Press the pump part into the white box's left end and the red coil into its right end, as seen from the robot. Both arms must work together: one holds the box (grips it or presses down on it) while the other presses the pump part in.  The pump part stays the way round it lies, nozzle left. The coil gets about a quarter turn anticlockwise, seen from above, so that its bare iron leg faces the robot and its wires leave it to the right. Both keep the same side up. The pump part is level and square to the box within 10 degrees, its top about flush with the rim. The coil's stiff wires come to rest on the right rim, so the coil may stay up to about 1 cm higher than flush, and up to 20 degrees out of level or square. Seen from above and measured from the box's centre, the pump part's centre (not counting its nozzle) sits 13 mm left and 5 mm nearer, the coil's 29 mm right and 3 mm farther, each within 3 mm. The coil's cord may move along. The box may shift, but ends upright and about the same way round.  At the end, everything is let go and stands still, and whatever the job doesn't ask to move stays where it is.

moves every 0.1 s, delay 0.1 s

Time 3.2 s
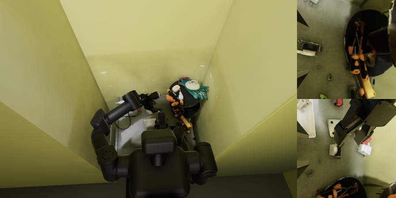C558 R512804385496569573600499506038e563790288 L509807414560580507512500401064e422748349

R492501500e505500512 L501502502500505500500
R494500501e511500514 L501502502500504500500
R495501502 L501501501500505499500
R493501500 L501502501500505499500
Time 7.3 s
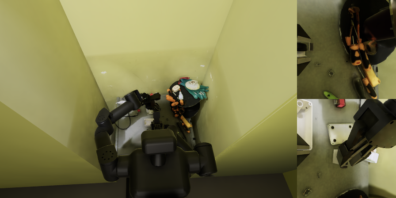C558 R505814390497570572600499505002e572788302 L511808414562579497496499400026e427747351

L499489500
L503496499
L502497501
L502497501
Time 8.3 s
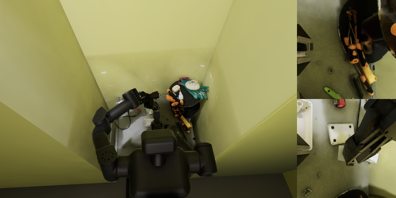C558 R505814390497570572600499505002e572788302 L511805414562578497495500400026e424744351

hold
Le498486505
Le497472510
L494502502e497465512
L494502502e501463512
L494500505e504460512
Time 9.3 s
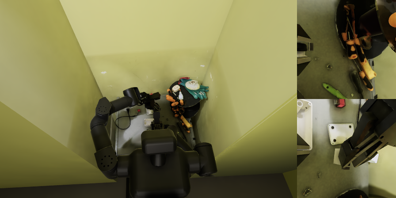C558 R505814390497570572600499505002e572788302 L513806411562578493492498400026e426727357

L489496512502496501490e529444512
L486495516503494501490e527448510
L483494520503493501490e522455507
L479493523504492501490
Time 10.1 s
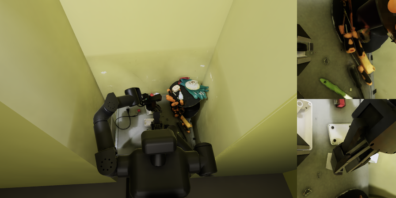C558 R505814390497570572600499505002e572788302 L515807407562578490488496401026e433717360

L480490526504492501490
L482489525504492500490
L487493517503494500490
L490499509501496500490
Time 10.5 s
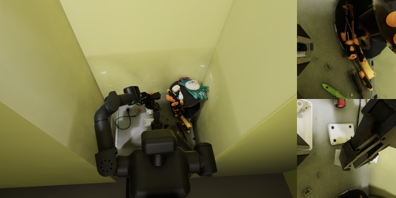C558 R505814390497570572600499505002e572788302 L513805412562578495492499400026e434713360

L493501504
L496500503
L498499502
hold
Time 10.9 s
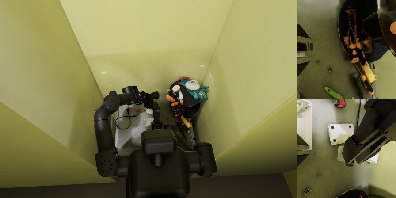C558 R505814390497570572600499505002e572788302 L511805414562578497495500400026e434712360

hold
hold
hold
L499500497e499497500
L497499489501501501490e497489498
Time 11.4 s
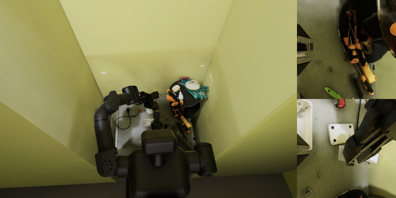C558 R505814390497570572600499505002e572788302 L511805413562578497495500400026e434711360

L492497479e493478496
L486494470e489470493
L479494463501499501490e486465490
L475492459500497501490e485462487
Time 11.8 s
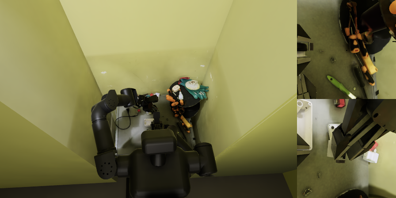C558 R505814390497570572600499505002e572788302 L506803402562579498495502400026e431701358

L474491458498495500490e486463485
L475490464498493500490e488468485
L479491471499494500490e490474487
L487493482499496500490e494484491
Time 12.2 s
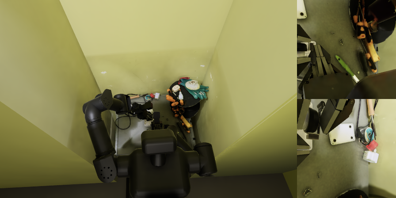C558 R505814390497570572600499505002e572788302 L498800389562578502502500400026e426689353

L494497492e497494496
L498499499
hold
hold
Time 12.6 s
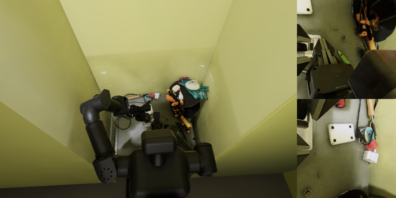C558 R505814390497570572600499505002e572788302 L495798386562578502505499400026e425686352

hold
L499503500
L499506500500499500490
L499506500e486511499
L499506500500499500490e484512498
L502504501
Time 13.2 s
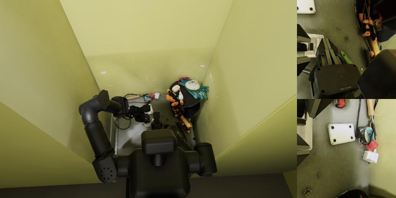C558 R505814390497570572600499505002e572788302 L494801386561579503506500400026e422689352

L502504500500499499490
L501505501
L501505501
L501504501e494508500
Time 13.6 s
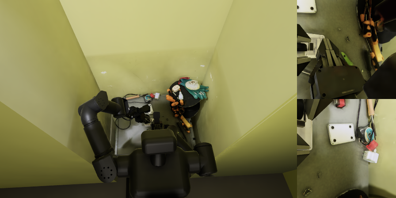C558 R505814390497570572600499505002e572788302 L494803386562578504507499400026e421692352

L502505500e493509500
L502505501
L502504500
L501505501
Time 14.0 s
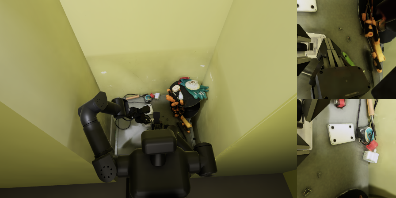C558 R505814390497570572600499505002e572788302 L494805386562578504507499400026e419694352

L501506501
L501505500
L502505500
L502506500
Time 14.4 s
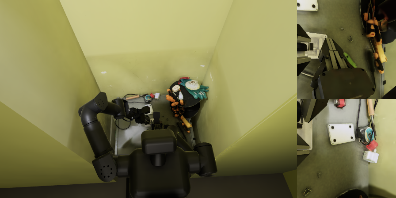C558 R505814390497570572600499505002e572788302 L494807386562578504507499400026e419696353

L502505500
L501503500
L501503500
L501503500
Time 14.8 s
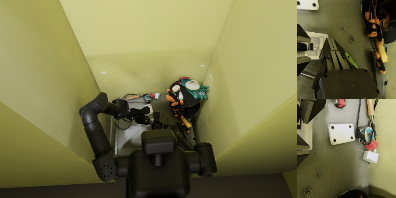C558 R505814390497570572600499505002e572788302 L494809386562578504507499400026e420697353

L501503500
L502503500
L502503500
L501502500
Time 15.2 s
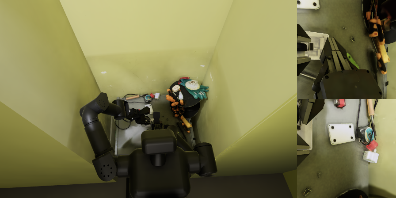C558 R505814390497570572600499505002e572788302 L494810386562578504507499400026e420698354

L501502500e496504499
hold
hold
hold
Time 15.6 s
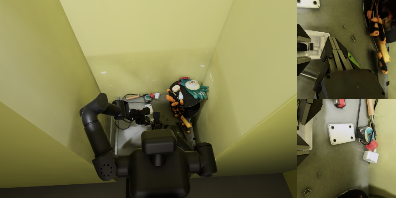C558 R505814390497570572600499505002e572788302 L494811386562578504507499400026e419699354

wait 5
L501500500
hold
hold
hold
L501500500500500500514
hold
hold
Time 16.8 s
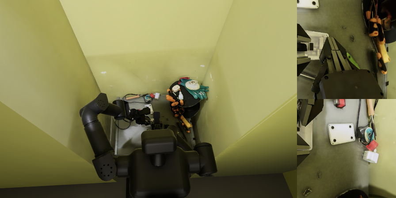C558 R505814390497570572600499505002e572788302 L495811386562578504507499400036e419700354

L500500500500500500493
L500500500500500500491
L500500500500500500493
hold
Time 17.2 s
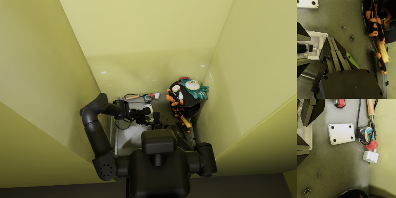C558 R505814390497570572600499505002e572788302 L495811386562578504507499400030e419699354

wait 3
L500497500
L500493500
L500490500
L500488500
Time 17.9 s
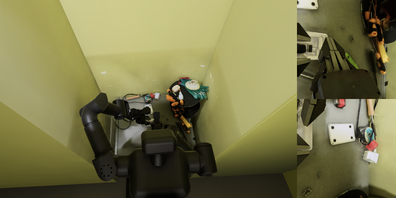C558 R505814390497570572600499505002e572788302 L495809386562578504507500400029e419698353

L500492500
L500497500
hold
hold
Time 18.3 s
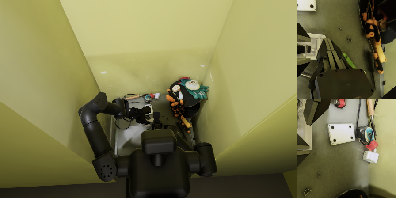C558 R505814390497570572600499505002e572788302 L495807386562578504507500400029e419696353

L499499500500500500476
L499499501500500500476
L499500501500500500486
hold
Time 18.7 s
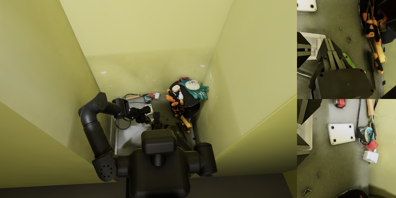C558 R505814390497570572600499505002e572788302 L495807386562578504507500400004e419696353

L500501501
L500503500
L500504500
L500503501
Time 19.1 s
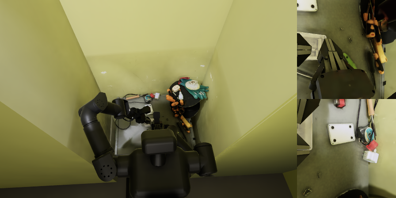C558 R505814390497570572600499505002e572788302 L495808386562578504507499400001e419697353

L500503501
L500504500
L501504500
L501504500
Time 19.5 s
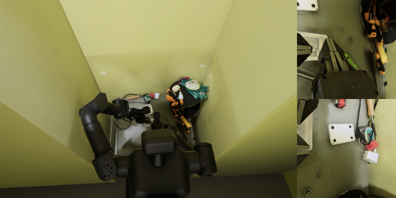C558 R505814390497570572600499505002e572788302 L495809386562578504507500400001e419698353

L500504500
L500504500
L500504501
L500504500
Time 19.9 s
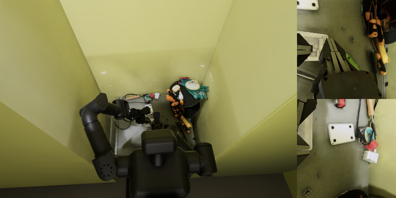C558 R505814390497570572600499505002e572788302 L495810386562578504507500400001e419699354

L500504500
L500505500
L500504500
L500504500
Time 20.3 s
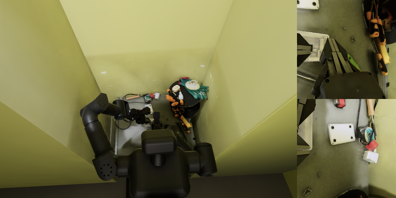C558 R505814390497570572600499505002e572788302 L495812386562578504507500400001e419700354

L500505499500500500505
L500500500500500500505
L500500500
hold
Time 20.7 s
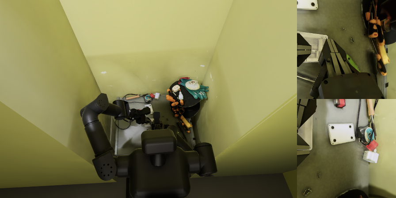C558 R505814390497570572600499505002e572788302 L495812387563578505507500400002e420701354

hold
hold
R500500500500500500523 L493490508500499504540
R500500500500500500523 L486480517499499509540
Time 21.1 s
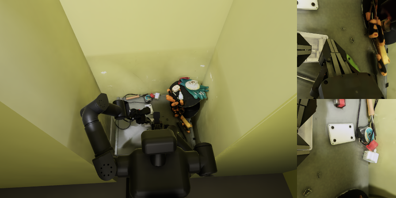C558 R505814390497570572600499505004e572788302 L495811387562579504508499400008e420700354

R500500500500500500517 L491482515500499506540
L489490519501499507522
L481495523499498511511
L483494524500498510500
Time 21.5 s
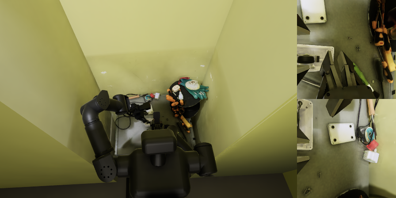C558 R505814390497570572600499505022e573788302 L489806395550587504510499401054e424693354

R502486494500501500500e504499502 L482499524500498510500
R504473487e502500499 L478504526499497511500e509505505
R503471489502501501500 L481503526499497509500e505508505
R513479492503506501500 L484505525499498508500
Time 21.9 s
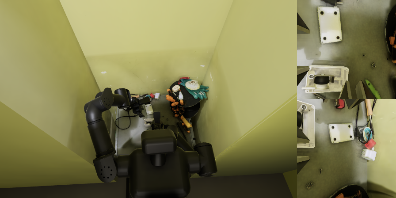C558 R506808387498570572600498504022e573788301 L482806404538593505513500401055e429692355

R523484492504509500500 L481508528499498509500
R526487492504510500500 L480509527499498509500
R529488491504511500500 L487506515499498505500e500513504
R531489492505512500500e501501471 L496503504e491510500
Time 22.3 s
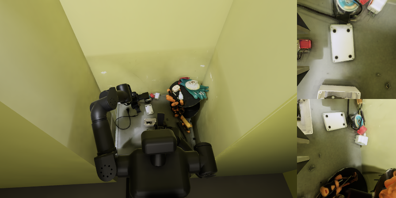C558 R515801383508566575600498491022e575788296 L475809415526596504516500401055e433696357

R528490493504510500500e497501470 L502500500
R514496493501506501500
R513496496502505501500
R514494496502506500500
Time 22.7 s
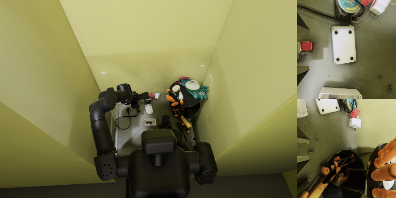C558 R525797381519561577597498478022e575788286 L475809415526597504517500401055e431698357

R514495497502505500500e493500483 Le491506499
R511495498502504501500e490500482 Le490507499
R509498496501504501500 L503500499
R507497498501503500500
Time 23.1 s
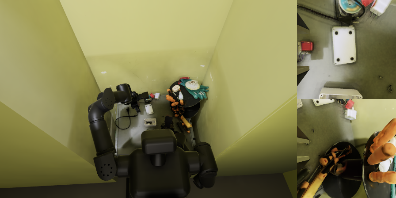C558 R530796380524559577596499472022e573788281 L475809415526596504517500401055e429699357

R506497498
R506497499501502500500e493500490
R507498499501503500500e491500488
R505499497 Le492506499
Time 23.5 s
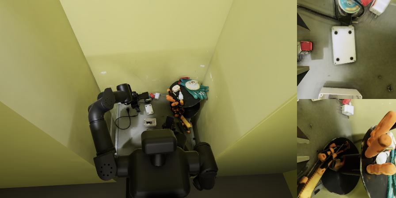C558 R532795379527558577595499468022e572788279 L475809415526596504517500401055e429700357

R504498499501502500500 Le492507499
R502499500
hold
hold
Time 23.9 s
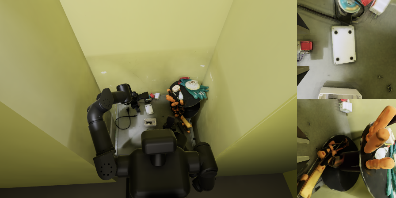C558 R534794379528557577594499467022e572788277 L475809415526596504517500401055e427701357

hold
hold
hold
hold
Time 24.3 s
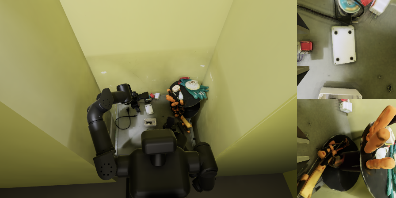C558 R534794379528557577594499467022e572788277 L475809415526596504517500401055e427701357

hold
hold
L501510502500500500488
L501517503500499500488
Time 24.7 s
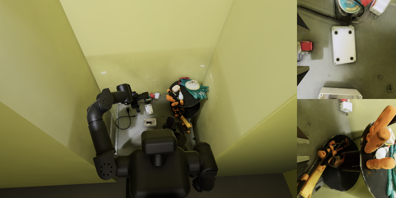C558 R534794379528557577594499467022e572788277 L475810415526596504517500401053e427702357

L502519503500499501492
L502515504
L503512503
L501506502e497509500
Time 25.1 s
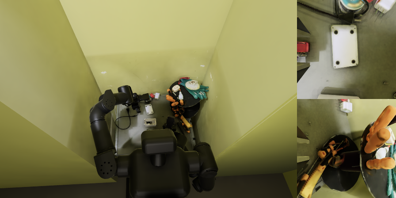C558 R534794379528557577594499467022e572788277 L475816416525597504518500402044e429707358

L501505501e495509499
L501505501
L501507501
L500506501
